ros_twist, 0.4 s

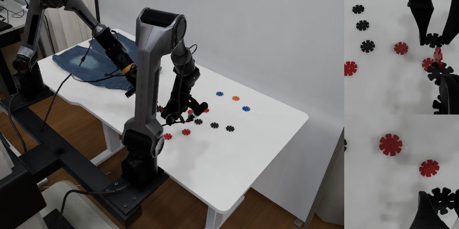R 240 -189 90, -5 22 -97, -100 -9 3, 31. L 237 -96 122, 5 -75 -66, -100 -8 1, 2. Camera -344 -717 794, 56 51 -66, 67 -74 0

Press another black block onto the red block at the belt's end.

right_twist: {linear: {x: 0.000, y: 0.000, z: 0.001}, angular: {x: 0.00, y: 0.00, z: 0.00}}
right_gripper: {position: 0.000}
left_twist: {linear: {x: 0.000, y: 0.000, z: 0.000}, angular: {x: 0.00, y: 0.00, z: 0.00}}
left_gripper: {position: 0.000}
